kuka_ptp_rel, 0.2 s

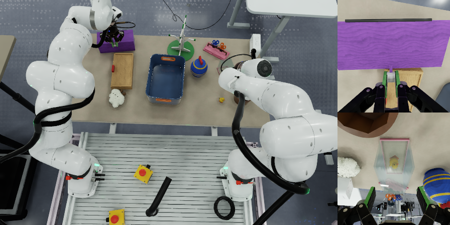R joints 4 -12 5 -156 32 173 145, 514 -367 105, 49 12 -86, -25 97 -1, 87. L joints -19 28 13 -88 -8 115 -10, 679 297 97, 0 0 -100, 13 -99 0, 19. Camera -184 -23 1149, 39 0 -92, 3 -100 2

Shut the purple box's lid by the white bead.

R: PTP_REL {A1 -0.15, A2 0.01, A3 0.20, A4 0.05, A5 0.21, A6 -0.04, A7 -0.06}
R: GRIP(87.7)
L: GRIP(0.2)
